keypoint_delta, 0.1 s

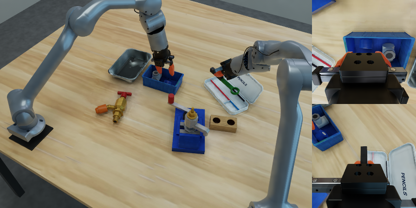R 238 747 847, -31 75 59, 86 -4 50, 14. L 40 775 882, 21 98 2, -88 18 44, 45. Camera 863, 0 74 68, 100 0 0

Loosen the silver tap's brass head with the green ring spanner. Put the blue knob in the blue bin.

R529538522518501510495502494 L500500500496501502504499498
